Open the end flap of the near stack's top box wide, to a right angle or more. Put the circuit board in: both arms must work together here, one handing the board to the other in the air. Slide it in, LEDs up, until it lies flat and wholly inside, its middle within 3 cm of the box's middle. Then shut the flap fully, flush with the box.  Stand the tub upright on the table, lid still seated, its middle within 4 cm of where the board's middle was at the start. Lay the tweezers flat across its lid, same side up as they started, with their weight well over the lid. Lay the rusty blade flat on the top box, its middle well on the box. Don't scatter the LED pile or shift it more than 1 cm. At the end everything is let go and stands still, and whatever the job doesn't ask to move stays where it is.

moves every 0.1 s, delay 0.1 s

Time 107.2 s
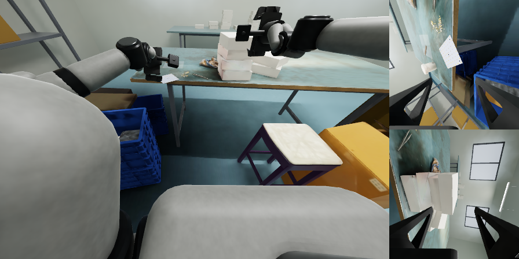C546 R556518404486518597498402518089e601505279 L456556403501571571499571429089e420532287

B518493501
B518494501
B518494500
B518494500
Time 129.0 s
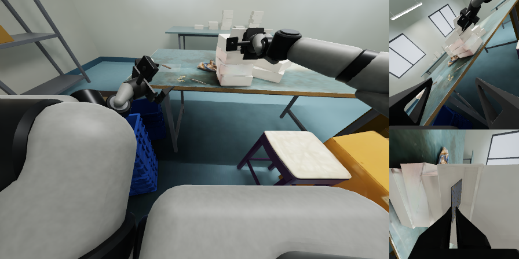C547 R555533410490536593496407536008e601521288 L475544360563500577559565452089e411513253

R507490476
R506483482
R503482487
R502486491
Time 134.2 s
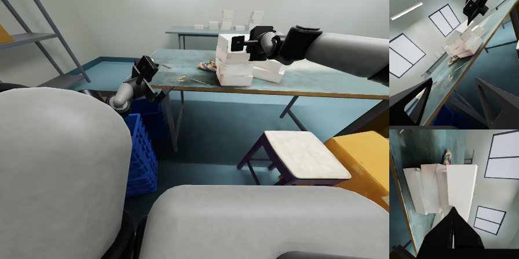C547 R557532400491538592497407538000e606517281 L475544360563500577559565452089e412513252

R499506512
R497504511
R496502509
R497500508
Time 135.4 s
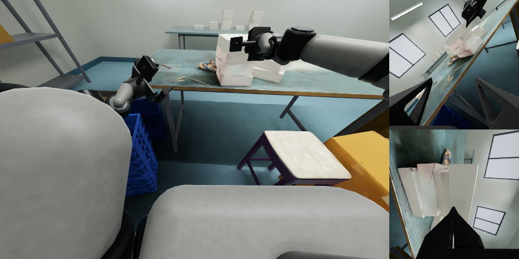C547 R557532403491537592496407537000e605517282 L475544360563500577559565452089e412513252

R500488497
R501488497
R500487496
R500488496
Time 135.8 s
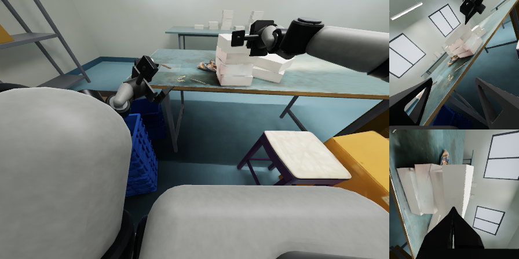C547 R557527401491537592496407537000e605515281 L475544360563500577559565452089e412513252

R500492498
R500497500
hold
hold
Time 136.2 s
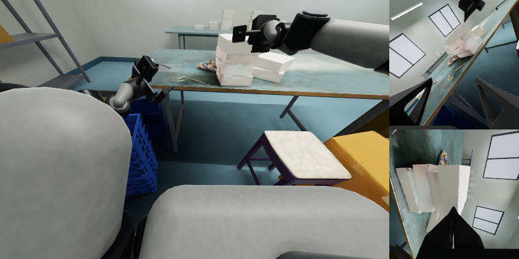C547 R557525400491537593496407537000e606513279 L475544360563500577559565452089e412513252

R547460508511510497500e504492490
R649367501534532490500e513475467
R632378497531528491500e511477470
R661338451539536487500e511472459
R588405462524520490500e506485476
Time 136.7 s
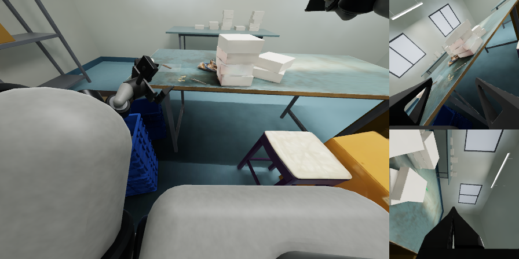C547 R601484398525503597495400504000e609507270 L475544360563500577559565452089e412513252

R591411450522521491500e505487476
R544451470512511494500e502493487
R515482489504504497500
R497499501
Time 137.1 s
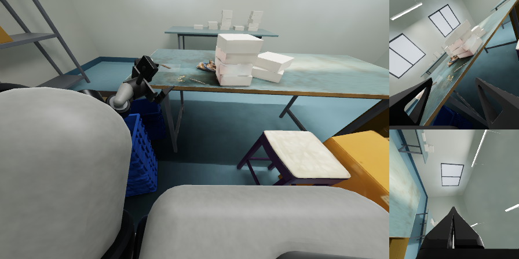C547 R629455382545477586484403482000e610502263 L475544360563500577559565452089e412513252

R496503503
R498503502
R498503502
R499501501
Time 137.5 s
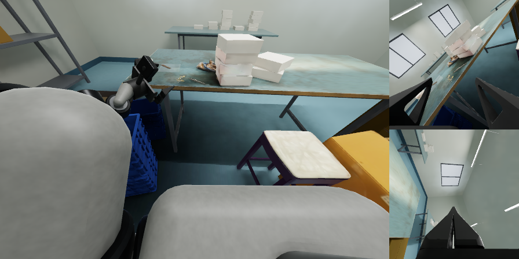C547 R629456383545478586485403483000e610502262 L475544360563500577559565452089e412513252

hold
hold
hold
L497501501499500500500e500499500
L489506505495498500500e501497498
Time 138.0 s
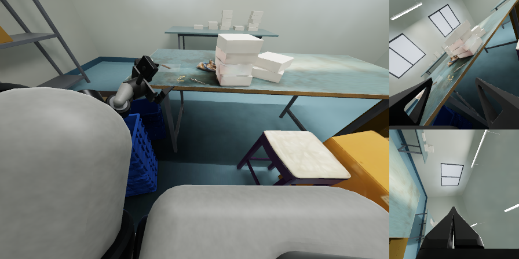C547 R628456383545477586484403483000e610502263 L475544360564500577559565451089e412513252

L477513510489494501500e503494495
L465519512485492501500e505491493
L458521511482491500500e506489491
L452523507479490499500e507488489
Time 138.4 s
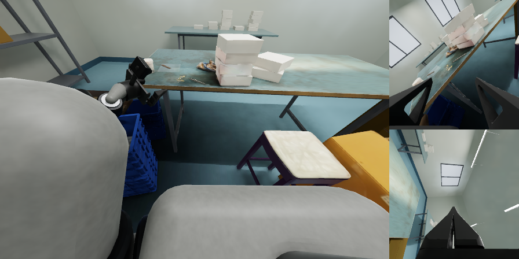C547 R628456383545477586484403483000e610502263 L461554363556518581564553444089e413510249

L451520500479490497500e508487487
L449519494479490495500e508487486
L450515488479491493500e508488485
L453509485482492492500e508489485
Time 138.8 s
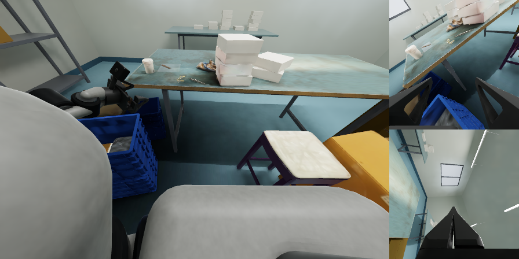C547 R628456383545477586484403483000e610502263 L443564361548538579574531440089e416506244

L457504483485492491500e508491485
L463501482487492491500e507492487
L471495485491494491500e506494488
L479493489494496493500e505496491
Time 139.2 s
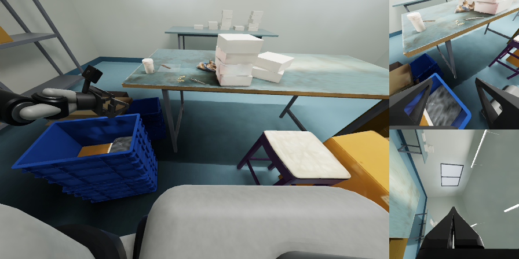C547 R628456383545477586484403483000e610502263 L424567351545549575584505446089e419503238

L488495494497498496500e503497495
L496498498e501499499
hold
hold
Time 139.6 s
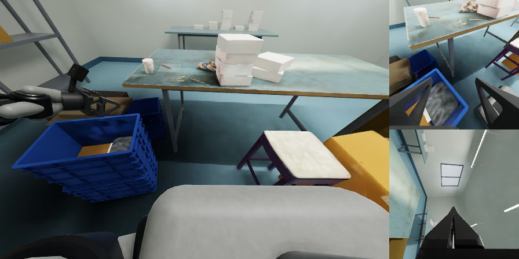C547 R628456383545477586484403483000e610502263 L420566350545549574585501447089e420502236

hold
hold
B506500500
B511500500
B515500500
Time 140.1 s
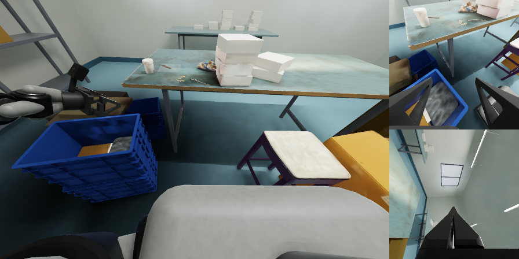C547 R628456383545477586484403483000e610502263 L421566350545549574585501447089e420502237

B518500500
B519500500
B519500500
B519499500
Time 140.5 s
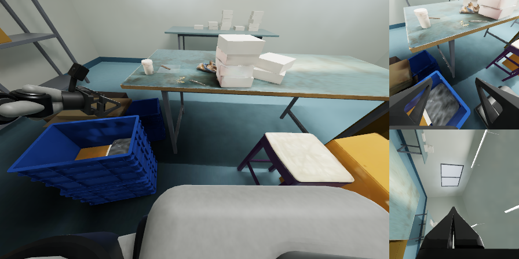C547 R628459384544477587484403483000e610505263 L420569350545549574585501448089e420506236

B519499500
B519499500
B519499500
B519499500
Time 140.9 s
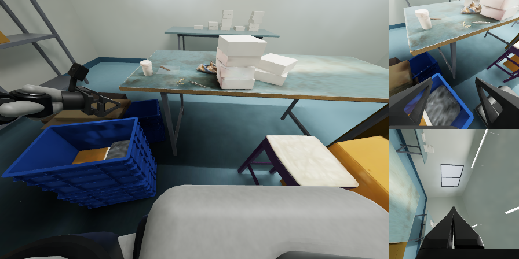C547 R628461388544477587484403483000e611507267 L421570353545549574585501448089e421507239

B519499500
B519499500
B519499500
B519499500
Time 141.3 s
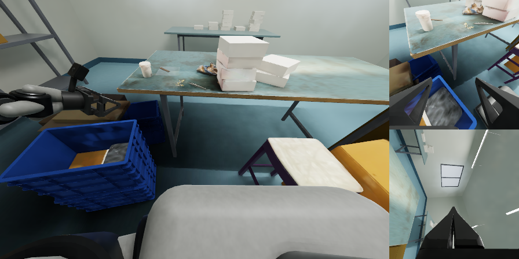C547 R628458384545477587484403483000e610504263 L420568350545549574585501447089e419504236

B519499500
B519499500
B519499500
B519499500
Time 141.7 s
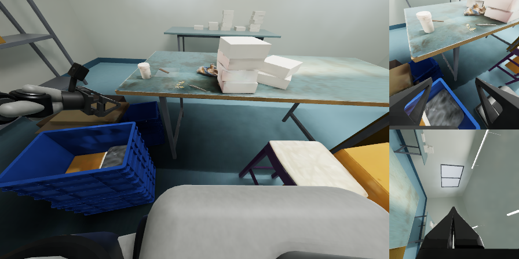C547 R628457385544477587484403483000e610503265 L420567351545549574585501448089e420503237

B519499500
B519499500
B519499500
B519499500
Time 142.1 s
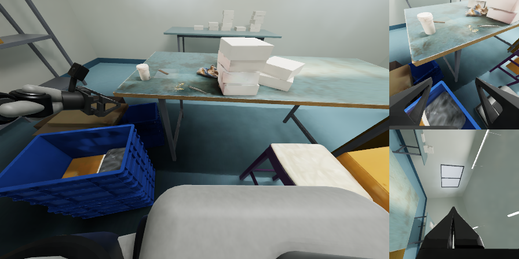C547 R628457384545477586484403483000e610502263 L420566351545549574585501447089e419503237

B519499500
B519499500
B519498500
B519498500
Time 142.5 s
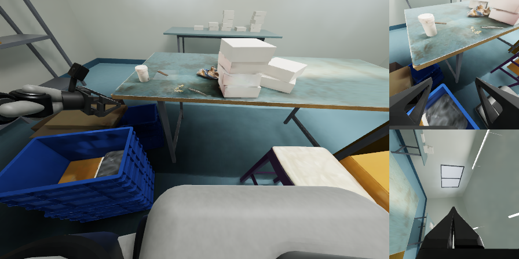C546 R627457385545477587484403483000e610503264 L420567352545549574585501447089e419503238

B519498500
B519499500
B519499500
B519499500
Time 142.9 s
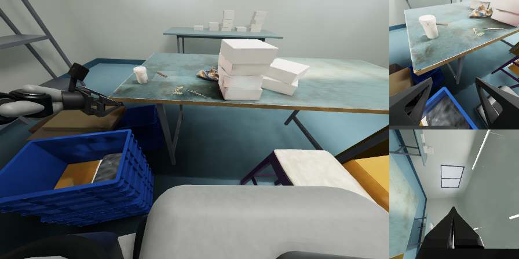C547 R629459384545477586484403483000e610505264 L421569352546549574585501447089e419505239

B519499501
B519499500
B519499500
B519499500
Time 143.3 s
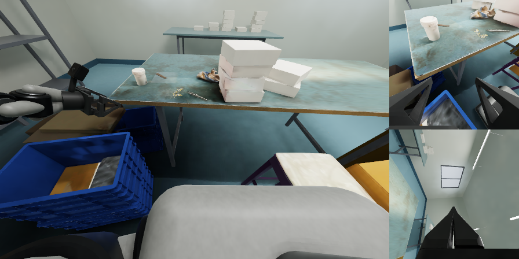C546 R627457384544477587484403483000e610503264 L420567350545549574585501448089e420503236

B519499500
B519499500
B519499500
B519499500
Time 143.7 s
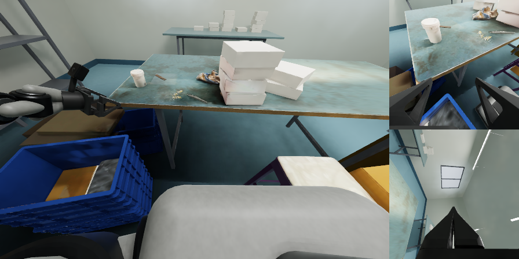C547 R628458379544477587484403483000e610504259 L420568346545549574585501447089e419504232

B519499500
B519499500
B518499500
B518499500
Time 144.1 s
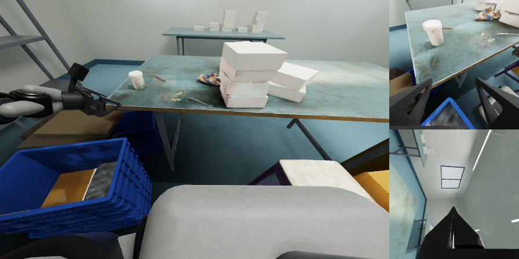C547 R627457383545477586484403483000e608503263 L419566351546549574585501447089e417503237

B518498500
B519498500
B519498500
B519499500
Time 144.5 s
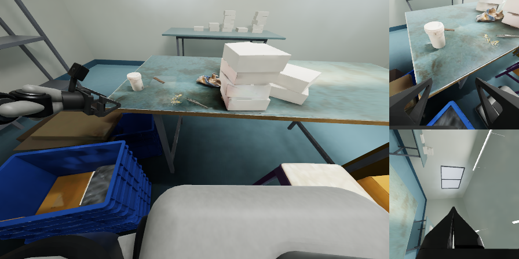C546 R630456383545477586484403483000e611502263 L422566352546549574584501446089e420502238

B519499500
B519499500
B519499500
B519499500
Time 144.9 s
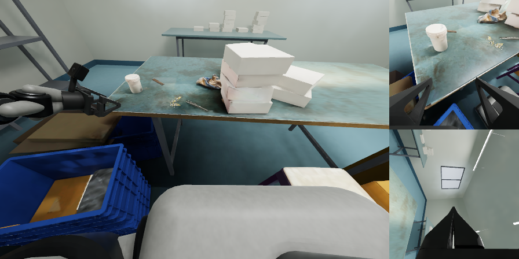C547 R629457382545477586484403483000e611503261 L421567349545549574585501447089e420503235

B519499500
B519499500
B519499500
B519499500
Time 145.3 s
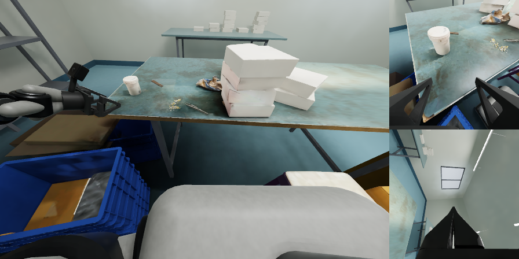C546 R629456386544477587484403483000e611502266 L421565352545549574585501447089e421502238

B519499500
B519499500
B519499500
B519499500
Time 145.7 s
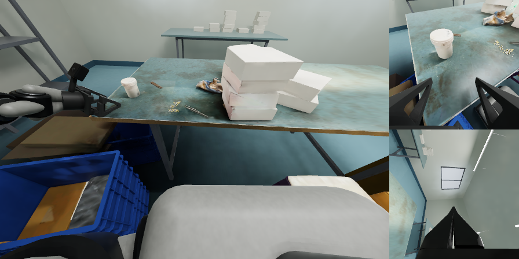C547 R628459386543477587484403483000e612505265 L421569350544549575586501448089e422505236

B519499500
B519499500
B519498500
B519498500
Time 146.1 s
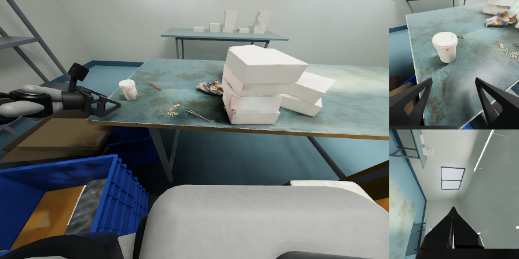C547 R629456382544477587484403483000e612502262 L422566348545549574585501448089e422502234

B519498500
B519499500
B519499500
B519499500
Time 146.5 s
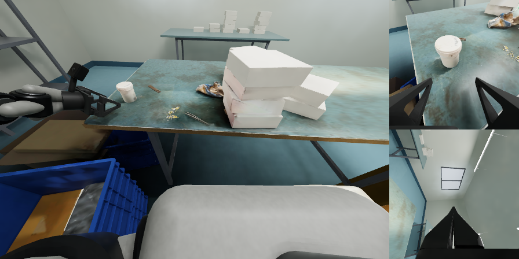C546 R629457384545477587484403483000e611503264 L421567351545549574585501447089e421503237

B519499500
B519499500
B519499500
B514499500
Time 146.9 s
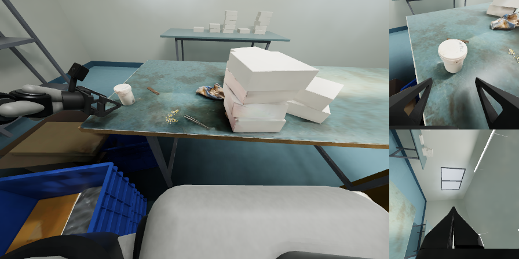C547 R628458386544477587484403483000e611504265 L420568352545549574585501448089e420504238

B509499500
hold
hold
hold
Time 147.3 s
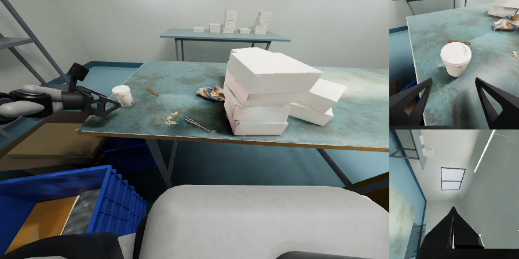C547 R628456386545477587484403483000e610502266 L420565353545549574585501447089e420502239

hold
L504503502500500500491
L508507504500500500491
L509507506500500500492
L509504508
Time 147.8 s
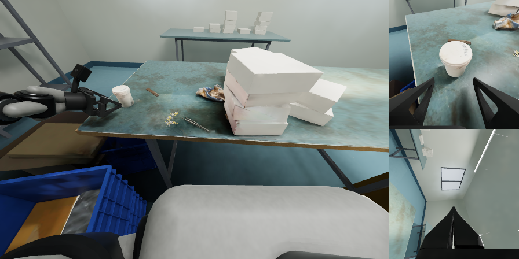C547 R628456386545477587484403483000e610502266 L422567354545550574585501448079e420502241

L508502510
L507502510
L507500511
L506500511
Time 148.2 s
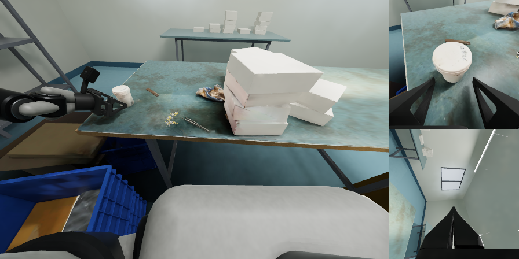C547 R628456386545477587484403483000e610502266 L425569357546551573585500447077e419502244

L506500512
L506500512
L506500511
L506500511
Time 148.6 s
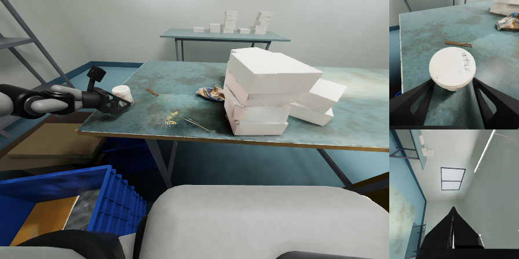C547 R628456386545477587484403483000e610502266 L427570361546551573585500447077e419502248

L504499508501500500467
L501498504501500500467
L499498502501499500482
L499498501501499500491
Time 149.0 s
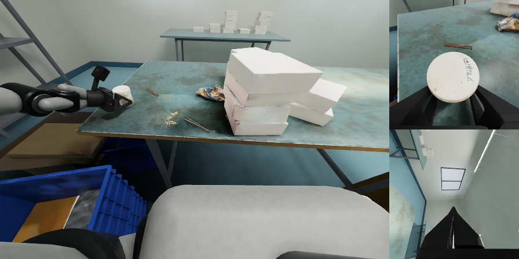C547 R628456386545477587484403483000e610502266 L429570363546550573585500447054e419503250

L499499501501499500491
L499498501501499500491
L500492500
L501486499
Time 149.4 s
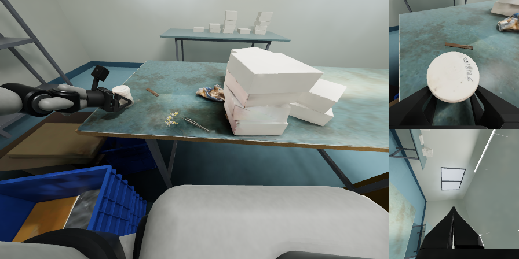C547 R628456386545477587484403483000e610502266 L428570363545550573585500447054e420502249

L502482500
L500478502
L500481503
L501486502
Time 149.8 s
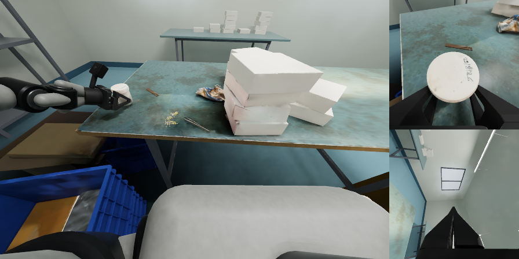C547 R628456386545477587484403483000e610502266 L428567362544552573586500448054e420502248

L502490502
L502491502
L502491502
L501491502
L501492502
L500495501
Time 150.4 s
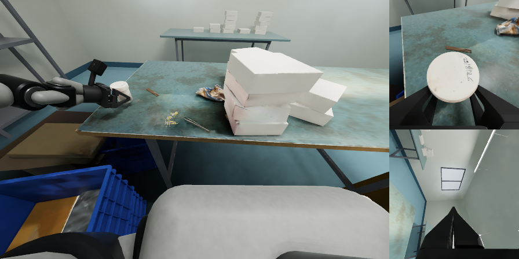C547 R628456386545477587484403483000e610502266 L428565363545551574585500448054e420501248

L500497500
hold
L516499481500509501490e501498486
L551503436500526501490e504499456
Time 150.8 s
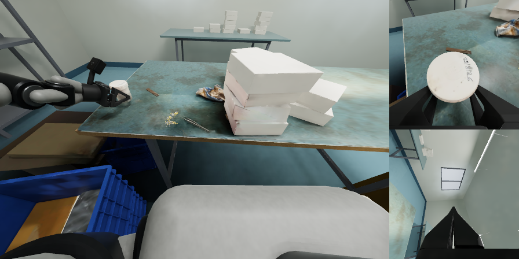C547 R628456386545477587484403483000e610502266 L430564362546550573584500446054e420501245

L580507398501540500490e507505433
L568505412501533498490e507509442
L528496463503513499490e505506472
L501495496503501501490
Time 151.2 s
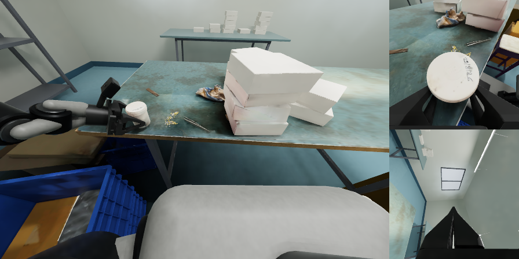C547 R628456386544477587484403483000e610502266 L456567329574550545552499415054e422503226

L498497502
L498502501
L499502501
hold
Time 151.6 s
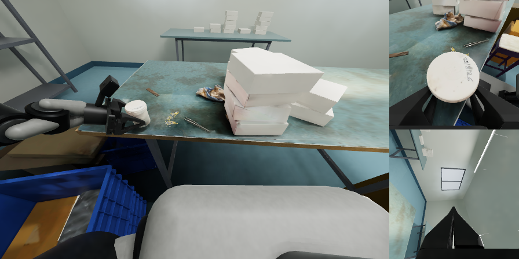C547 R628456386545477587484403483000e610502266 L456566329574550545552500415054e422503225

hold
hold
hold
hold
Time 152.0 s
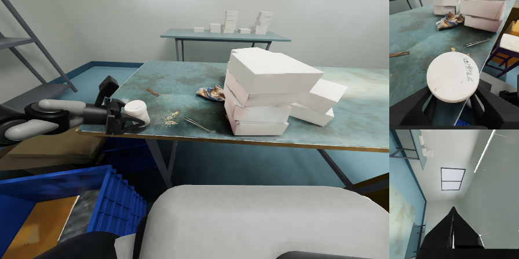C547 R628456386545477587484403483000e610502266 L456566329574550546553501415054e422503225

hold
L500505500
L500510500
L500513499
L500512499
L500506499500500500527
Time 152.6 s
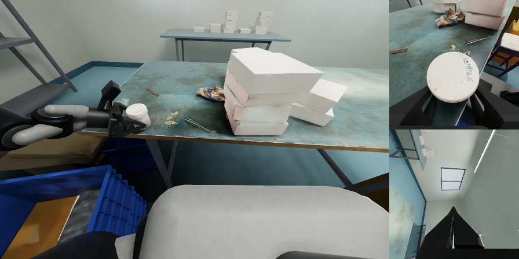C547 R628456386545477587484403483000e610502266 L456570329574549546553501415054e422503227

L500503499499500500527
L500503498499500500519
L499504498
L499504498
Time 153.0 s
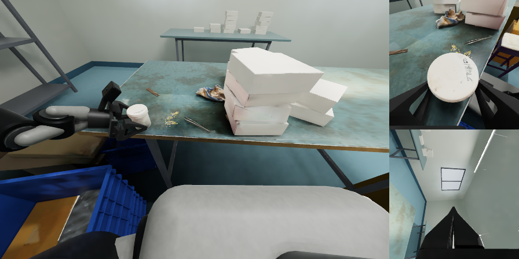C547 R628456386545477587484403483000e610502266 L456570330574549547553502415079e422503228

L499504498
L499504498
L499496498
L498489498
L497485498
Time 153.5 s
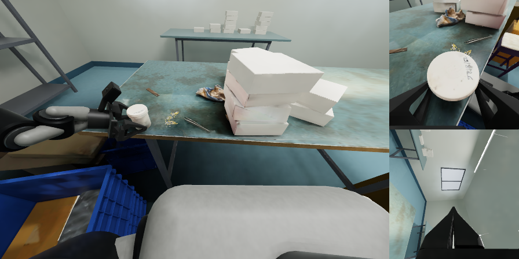C547 R628456386545477587484403483000e610502266 L455570329573550546553501415079e422503227

L499484498
L499486497
L498485498
L498485498
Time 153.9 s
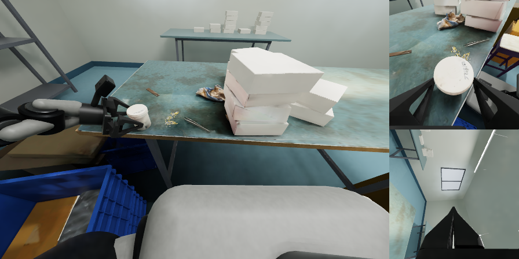C547 R628456386545477587484403483000e610502266 L454565329573550546553501415079e422504223

L498486497
L499486497
L499485498
L499485498
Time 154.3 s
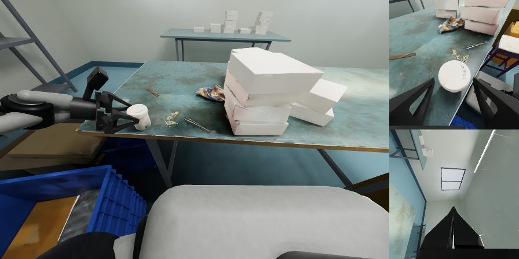C547 R628456386545477587484403483000e610502266 L452559328573550547553501415079e423505220

L498486497
L498485497
L499486497
L499486497
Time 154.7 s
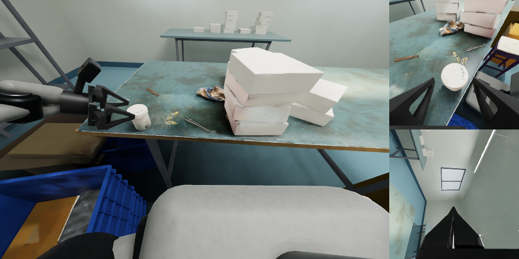C547 R628456386545477587484403483000e610502266 L451555327573550547553501415079e423505218

L498486497
L499490498
L501495499
L501498498
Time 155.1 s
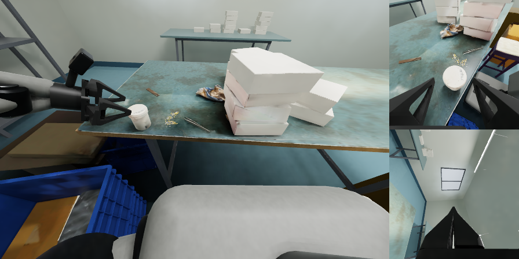C547 R628456386545477587484403483000e610502266 L450551327573549547553501415079e424506216

L501498498
L501498499
L502499499
L501499499
hold
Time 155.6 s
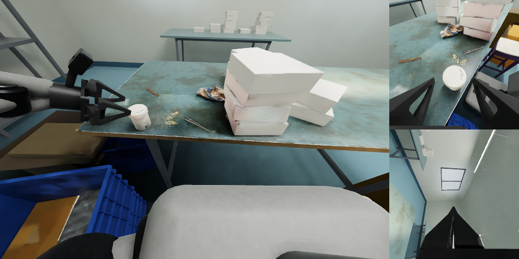C547 R628456386545477587484403483000e610502266 L451551327573549547553501415079e424506216

hold
L503500501499502502500e499498503
L511501503499507506500e498494511
L521504507499513511500e497488522
